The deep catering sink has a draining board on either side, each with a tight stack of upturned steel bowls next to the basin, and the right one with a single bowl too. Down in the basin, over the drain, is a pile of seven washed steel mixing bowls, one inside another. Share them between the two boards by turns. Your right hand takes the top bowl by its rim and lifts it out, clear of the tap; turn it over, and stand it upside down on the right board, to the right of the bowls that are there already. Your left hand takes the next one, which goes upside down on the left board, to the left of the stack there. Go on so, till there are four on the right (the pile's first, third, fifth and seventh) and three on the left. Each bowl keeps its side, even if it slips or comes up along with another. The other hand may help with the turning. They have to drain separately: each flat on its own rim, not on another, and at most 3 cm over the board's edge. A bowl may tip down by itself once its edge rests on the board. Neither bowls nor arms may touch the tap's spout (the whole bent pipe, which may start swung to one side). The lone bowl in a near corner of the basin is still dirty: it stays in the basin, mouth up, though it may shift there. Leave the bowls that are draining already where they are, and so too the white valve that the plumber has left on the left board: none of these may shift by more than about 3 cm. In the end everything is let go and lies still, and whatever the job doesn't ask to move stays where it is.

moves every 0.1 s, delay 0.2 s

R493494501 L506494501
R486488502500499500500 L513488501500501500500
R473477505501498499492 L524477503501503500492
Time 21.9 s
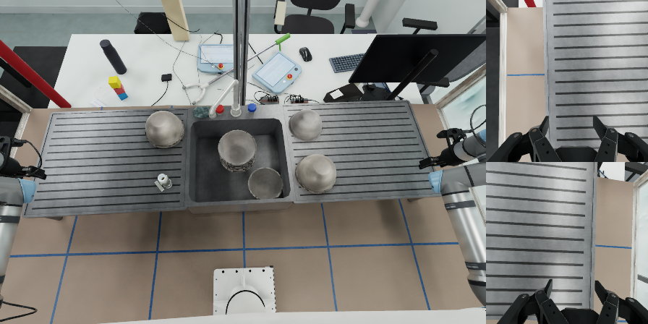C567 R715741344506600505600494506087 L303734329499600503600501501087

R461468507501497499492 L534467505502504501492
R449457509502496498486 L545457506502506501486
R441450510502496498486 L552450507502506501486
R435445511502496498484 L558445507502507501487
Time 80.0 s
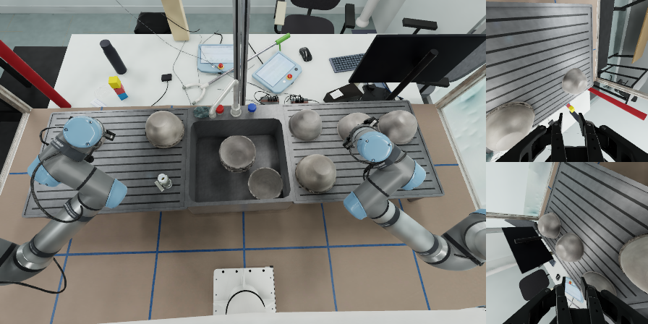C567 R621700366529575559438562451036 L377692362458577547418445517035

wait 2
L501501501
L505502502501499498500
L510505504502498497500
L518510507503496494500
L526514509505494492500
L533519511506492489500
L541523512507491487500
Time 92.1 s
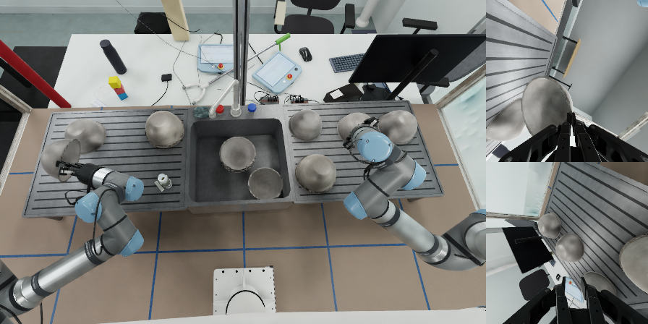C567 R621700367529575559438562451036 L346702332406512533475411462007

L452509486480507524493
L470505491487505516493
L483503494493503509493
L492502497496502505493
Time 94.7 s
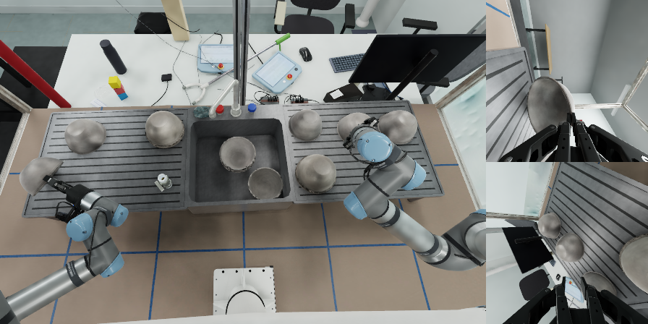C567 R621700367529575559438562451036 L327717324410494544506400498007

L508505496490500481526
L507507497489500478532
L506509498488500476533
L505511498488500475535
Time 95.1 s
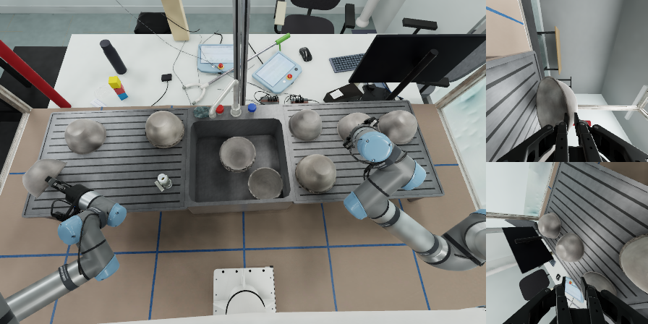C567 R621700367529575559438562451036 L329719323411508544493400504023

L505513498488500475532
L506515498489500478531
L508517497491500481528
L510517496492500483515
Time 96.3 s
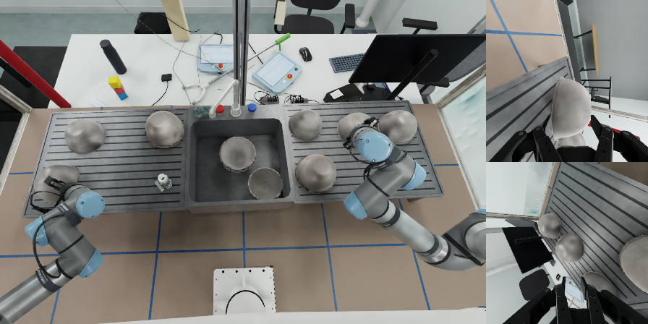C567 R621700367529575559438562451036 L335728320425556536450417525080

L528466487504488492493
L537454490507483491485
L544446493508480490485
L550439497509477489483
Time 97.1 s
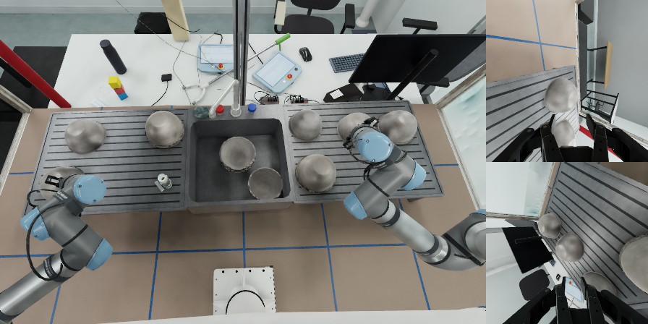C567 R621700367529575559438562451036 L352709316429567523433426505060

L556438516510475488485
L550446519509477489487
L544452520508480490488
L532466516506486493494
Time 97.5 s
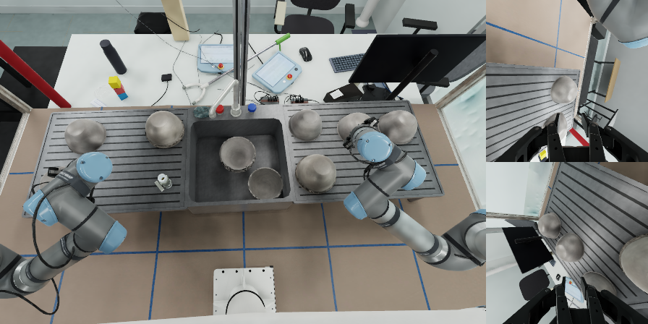C567 R621700367529575559438562451036 L364696318431571516427433487047

L521477511504491496495
L512487506502495498500
L506493503501497499500
L503496501
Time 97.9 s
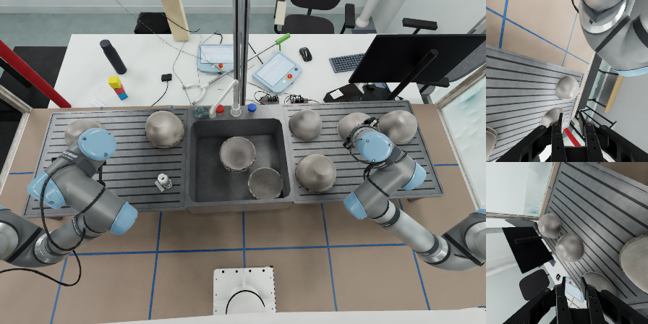C567 R621700367529575559438562451036 L373686323435575510426439471035

L501498501
hold
hold
hold
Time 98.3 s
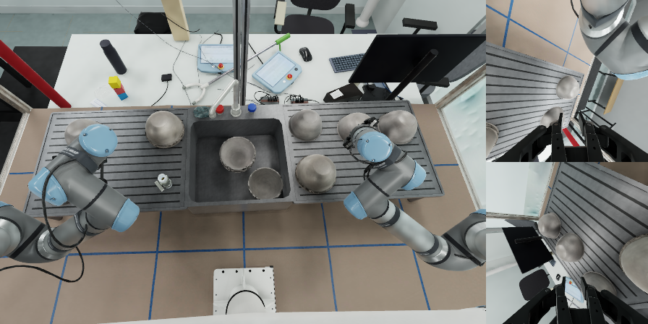C567 R621700367529575559438562451036 L375684324435576509426440470035

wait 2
R499500500
R496502501500501502500
R492504502501503504500
R487507503502505506500
R481510505503507509500
R476514506504509511500
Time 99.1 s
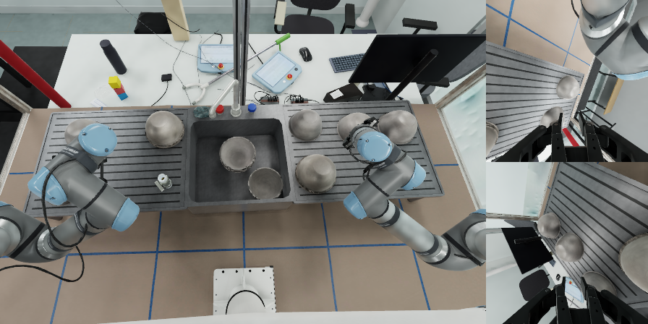C567 R621700367529576559438561452036 L375684324435576509426440469035

R470517507504511514500
R465521508505514516500
R460523508505516518500
R455526508505518520500
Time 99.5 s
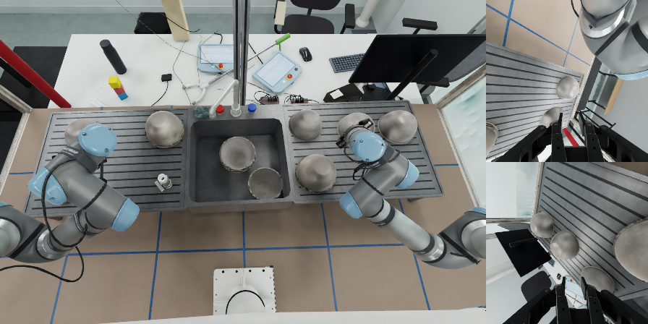C567 R615703368526576559429557458036 L374684324435576509426440469035

R451529508505519522500
R447531507505521524500
R443533506505522525500
R439535504505524526500
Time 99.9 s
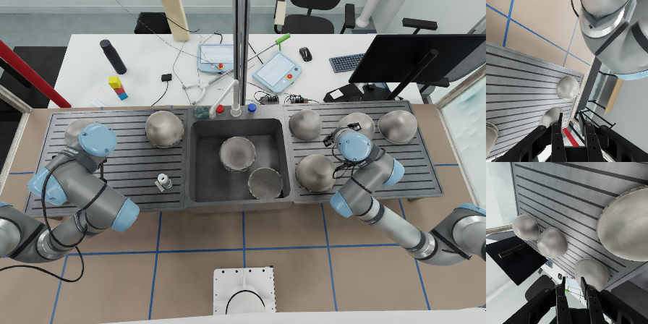C567 R606708369523578559417547470036 L374684324435576509426440469035

R436536502504525527500
R433538500504526528500
R431538498503527529500
R429539496503528530500
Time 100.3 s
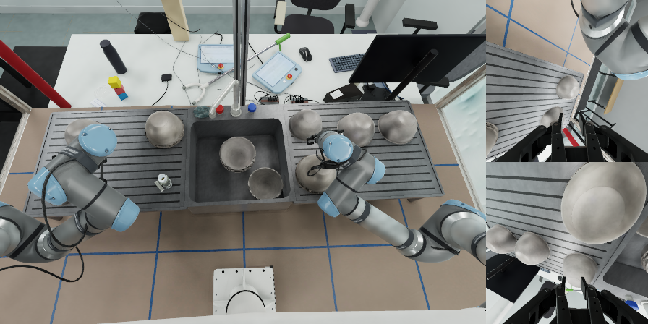C567 R593716370517580558405529488036 L374684324435576509426440469035

R427539493502529530500
R426540491501529530500
R426540488500530530500
R426539486499530530500
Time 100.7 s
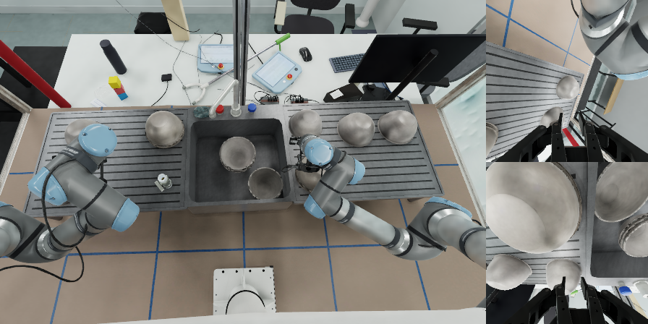C567 R574727369510582556401502514036 L374684324435576509426440469035

R426538483498530529500
R427537481497530529500
R429536480496529528500
R431534478495528527500
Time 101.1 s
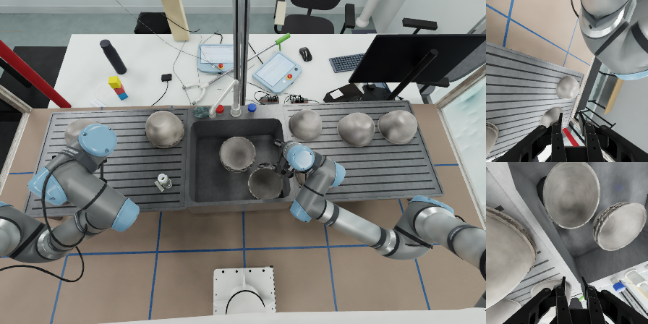C567 R557736366503584554410478539036 L374684324435576509426440469035

R433533477495528525500
R436531476495527524500
R439528476494526522500
R443526476494524521500
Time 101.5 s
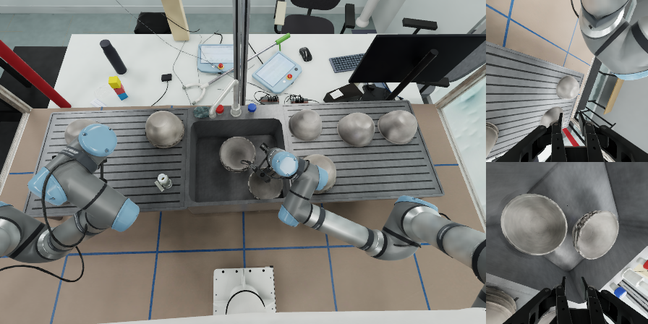C567 R540745361496586551429462559036 L374684324435576509426440469035

R448523477494522519500
R452521478494520518500
R457519479495518516500
R463516481495516513500
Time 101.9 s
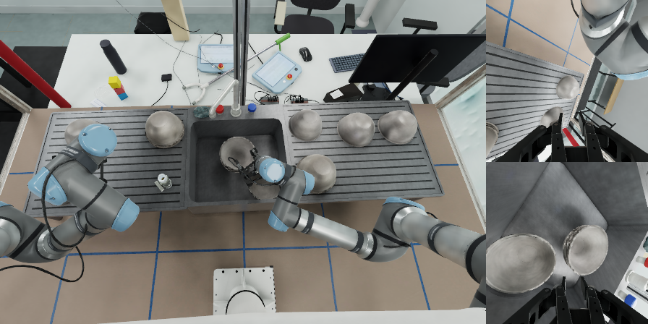C567 R527751355491587548450455574036 L374684324435576509426440469035

R469513484496513511500
R475510487497510508500
R482507491498507506500
R488504494499505504500
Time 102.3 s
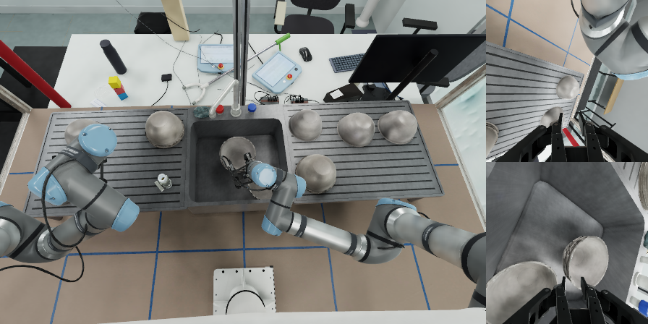C567 R518756350487588545467453582036 L374684324435576509426440469035

R493502496499503502500
R496501498
R497500499
R498500499
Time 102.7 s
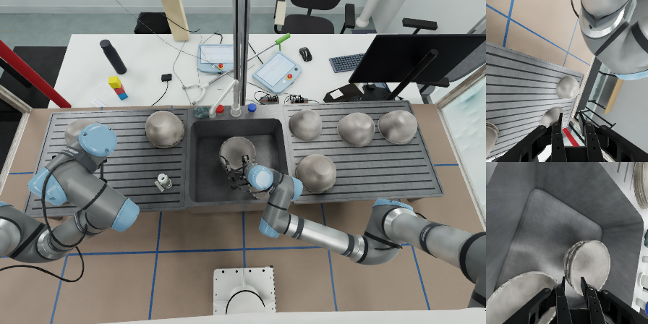C567 R515757348486588545472453584036 L374684324435576509426440469035

hold
hold
hold
hold
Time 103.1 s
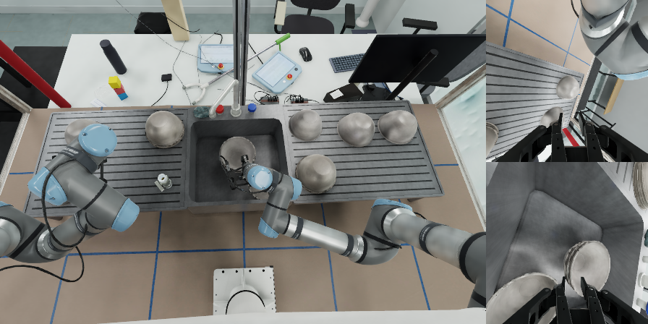C567 R514757348486588544473453584036 L374684324435576509426440469035

hold
R499505502
R498509504
R496513506
R495516507500500501500
R494517507
R494518507499500501500
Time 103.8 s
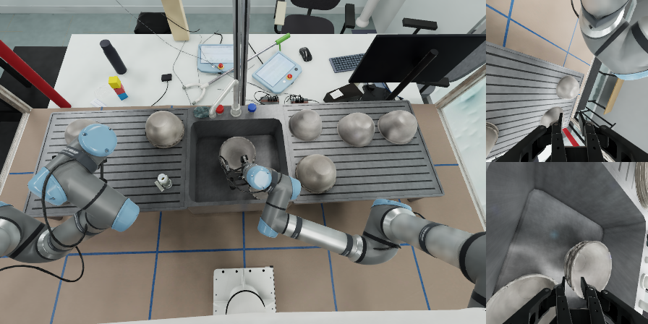C567 R514759349486589544473454584036 L374684324435576509426440469035

R495516507
R496514506
R498510505500500501464
R499507504500500501464
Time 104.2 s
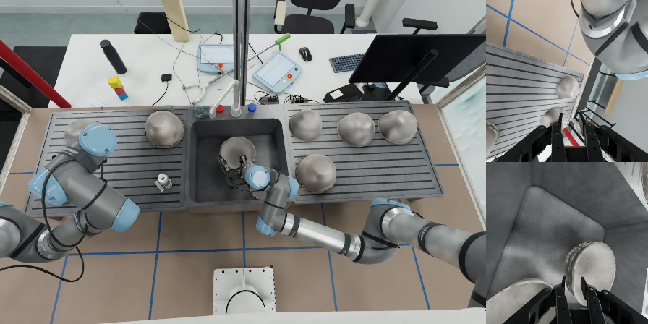C567 R512763350486589544473454585036 L374684324435576509426440469035

R499504504500500501464
R500503503
R500501503500500500476
R500499502500500500492
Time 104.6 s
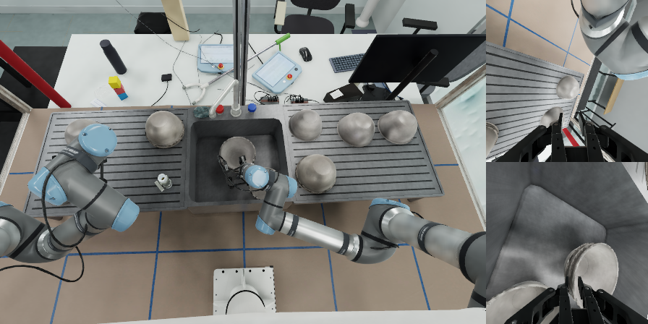C567 R512765351485589543473454585016 L374684324435576509426440469035

R501488500500500500493
R501478498500500500493
R502460491500500500493
R502444484
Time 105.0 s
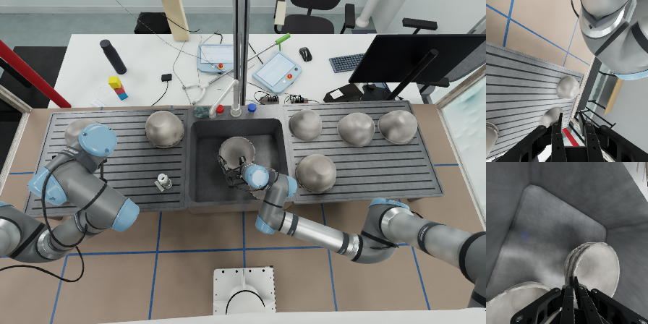C567 R511765351485589543473454585007 L374684324435576509426440469035

R506432473
R510423465
R521421460
R521440468
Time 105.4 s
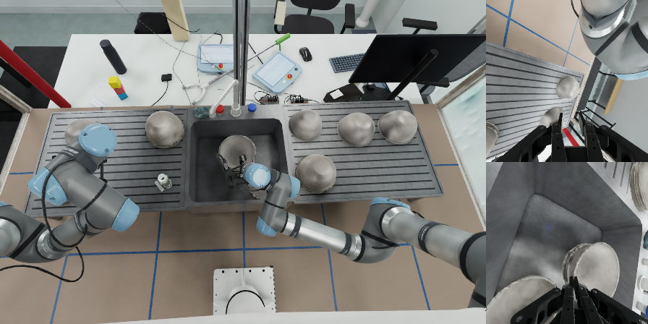C567 R512753347485589543473454585007 L374684324435576509426440469035

R529442467
R540444468501500497493
R551442467501500494493
R561439469501500490493
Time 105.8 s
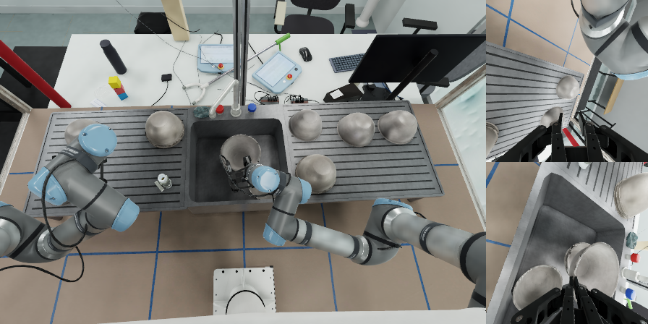C567 R517737339485589543473454585007 L374684324435576509426440469035

R551452478501500492493
R555452480500500490493
R558449486500501489493
R564443490500501487493
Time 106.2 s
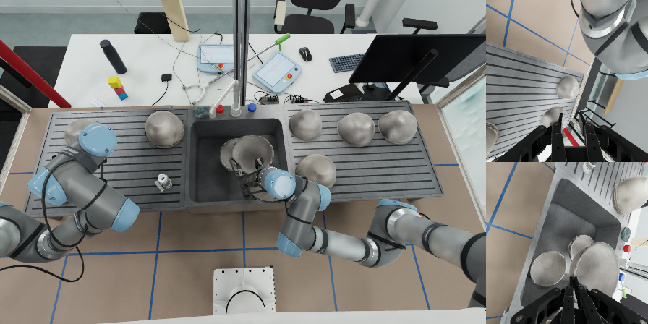C567 R529724332490590544470456585007 L374684324435576509426440469035

R568437493500501486493
R553449496500500489493
R554447497500500489493
R556445499500500489493
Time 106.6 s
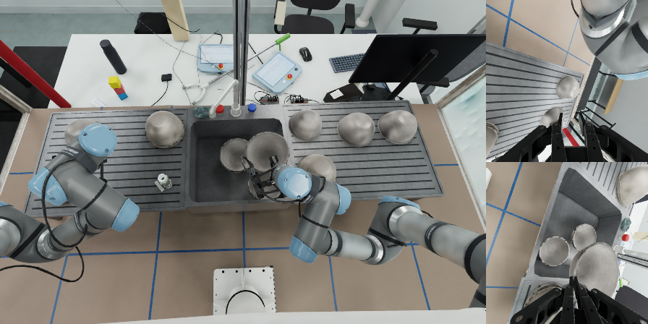C567 R543711329500590543467459585007 L374684324435576509426440469035

R562440499501500488493
R568435500501500487493
R553449500501500489493
R555448500500501489493
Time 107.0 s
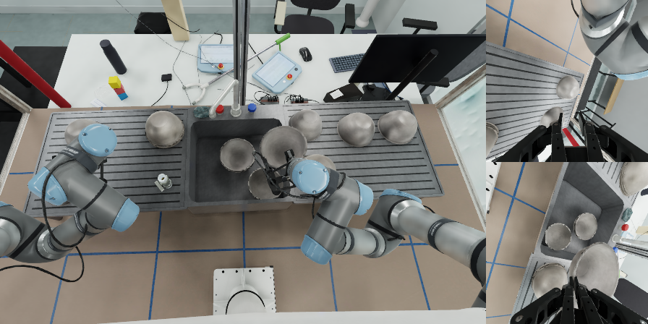C567 R557698329509590544463462585007 L374684324435576509426440469035

R557447500500501488493
R564442501500501487493
R570437501500500486493
R555451501500500489493
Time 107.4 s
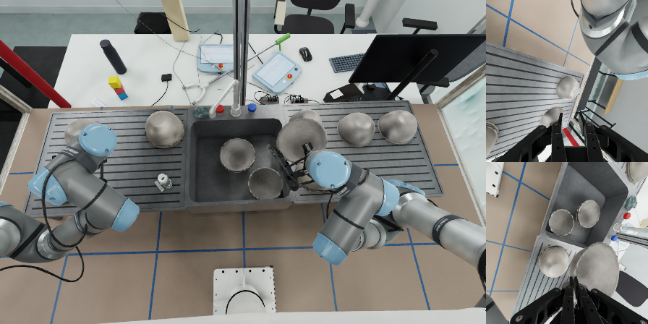C567 R570685329518588544460466585007 L374684324435576509426440469035

R557450501500500489493
R558450501501500489493
R563446502501500488493
R561448502501500488493
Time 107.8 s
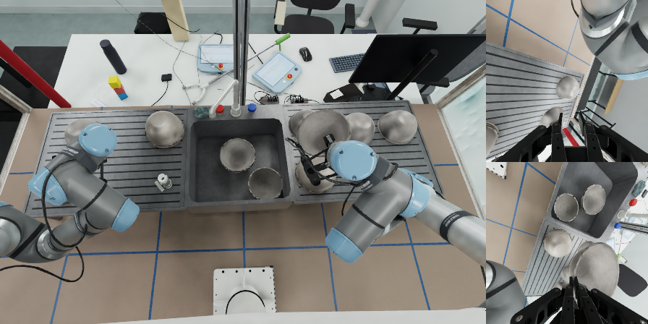C567 R585672330527586544456470585007 L374684324435576509426440469035

R557452502500501489493
R541465502500501492493
R527477501500500495493
R515487500
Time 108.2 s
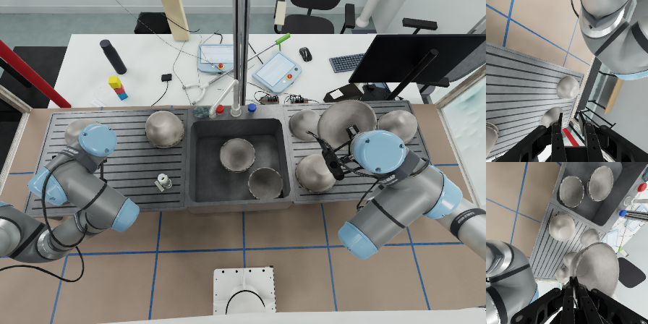C567 R599660331535583544454474585007 L374684324435576509426440469035

R508493500
R504496500
R502498500
R501498500
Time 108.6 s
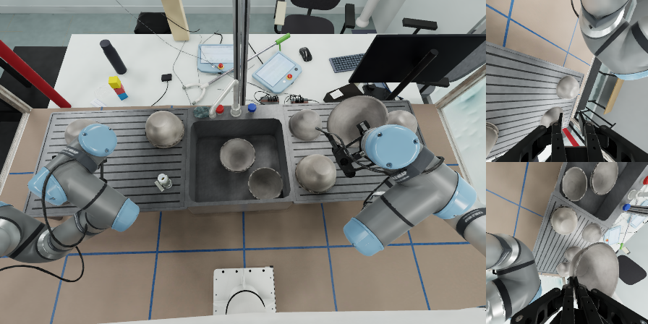C567 R604656331538581544453476585007 L374684324435576509426440469035

hold
hold
hold
hold
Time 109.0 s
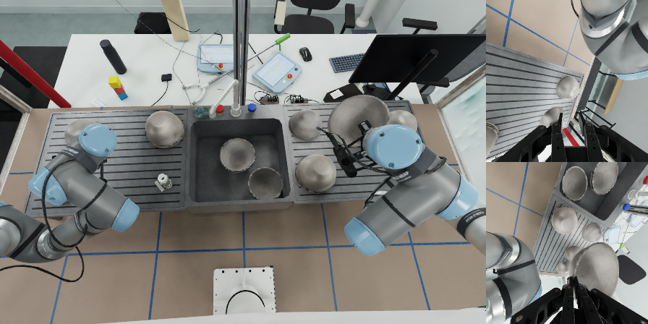C567 R604655331538581544453476585007 L374684324435576509426440469035

hold
R503503502500500499493
R511510508498499494493
R524521516496497487493
R540535525493494478493
R557548532490491470493
R574560537486487461493
R590569538481485454493
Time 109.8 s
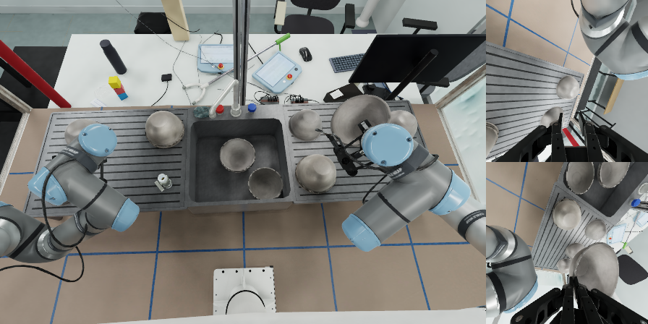C567 R609659335544578544449482584007 L374684324435576509426440469035

R604576536476482448493
R584560526480486458493
R592562521477485455493
R599562515473484451493
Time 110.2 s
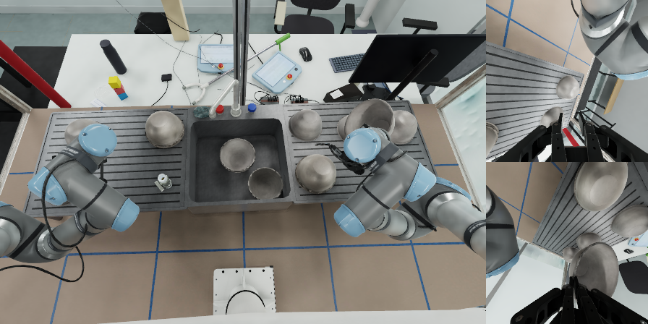C567 R629675344565564541438513578007 L374684324435576509426440469035

R612565510468483445493
R590551506474486456493
R595548500471486453493
R596544494469486452493
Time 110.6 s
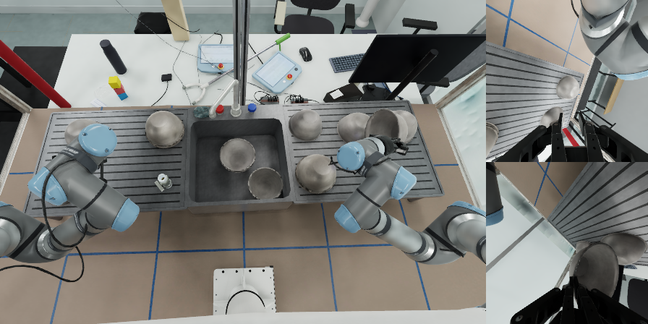C567 R652689349582542539443552563007 L374684324435576509426440469035

R602542488466486448493
R602537483464486447493
R596530480465488449493
R584523479469489455493
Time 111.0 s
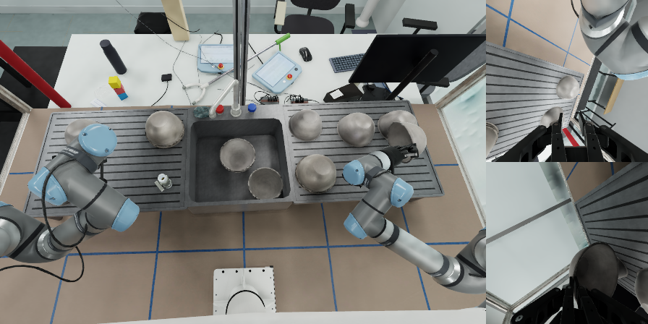C567 R672699349588521542460581544007 L374684324435576509426440469035

R568516481474492463493
R549511485481494472493
R532507489488496482493
R518504493493498489493
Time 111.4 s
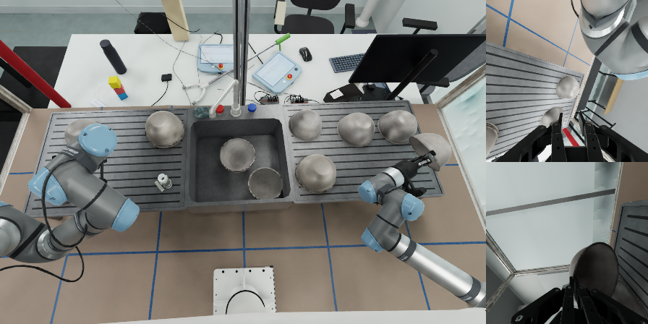C567 R696706345587494549498599515007 L374684324435576509426440469035

R510503496496499495493
R505502498498500497493
R503501499
R502501499
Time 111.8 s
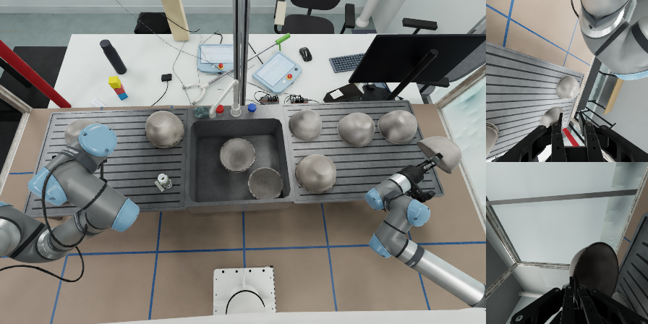C567 R702707343585488552509599508007 L374684324435576509426440469035

hold
hold
hold
hold
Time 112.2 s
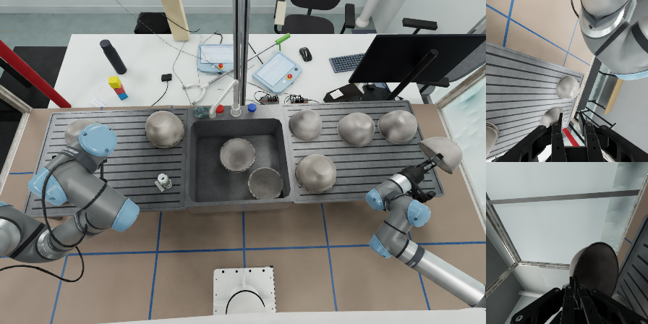C567 R703707343585488552511599507007 L374684324435576509426440469035

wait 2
R499505500500500501493
R498509499
R498514499499499502493
R497517499
R497519499499499502493
R498520498498500502493
